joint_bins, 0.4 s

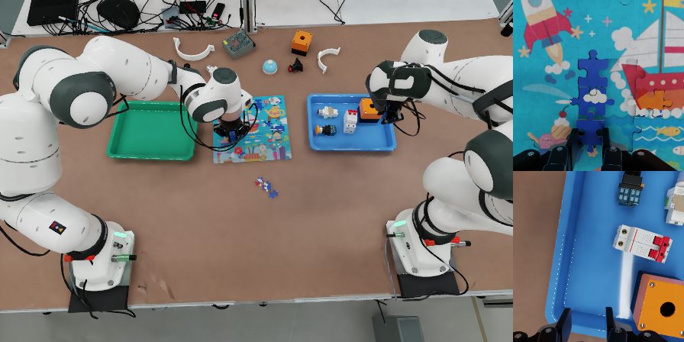R joints -36 -24 52 -157 30 137 -107, 370 -449 152, 0 0 -100, 99 14 0, 36. L joints -32 33 -17 -117 18 148 -63, 391 89 18, -1 0 -100, 4 -100 0, 26. Camera -233 9 1076, 41 0 -91, -4 -100 -1

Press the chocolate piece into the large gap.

128 128 128 128 128 128 128 103 128 128 128 128 128 128 128 43
